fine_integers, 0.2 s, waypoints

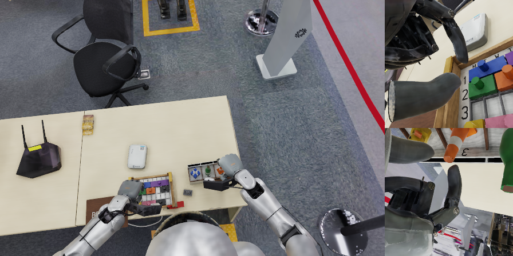R 442 -149 109, 10 -2 -100, 75 66 6, 20, tips -43 150 33, -11 170 84, -19 120 31, -40 123 35, -59 115 34. L 355 221 85, 6 3 -100, -97 25 -5, 19, tips 45 -120 83, 40 -147 118, 16 -111 61, -1 -116 67, -23 -112 66. Camera 35 -6 1305, 46 -1 -89, -6 -100 -2
44159,-14898,10864,12658,27719,351,2008,-4340,15008,3340,-1144,16967,8376,-1919,12035,3054,-3973,12304,3526,-5890,11513,3435,35476,22104,8450,-18784,24345,-155,1918,4451,-12020,8333,4012,-14725,11812,1615,-11073,6067,-134,-11558,6707,-2262,-11226,6590

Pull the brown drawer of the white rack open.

41984,-15450,11583,13965,27031,993,3239,-4682,14821,3349,-1250,17470,8414,-1919,12035,3055,-3973,12304,3526,-5890,11513,3435,35481,22105,8438,-18793,24351,-159,2410,4454,-12031,8285,4007,-14653,11789,1613,-11077,6055,-134,-11558,6706,-2262,-11226,6590
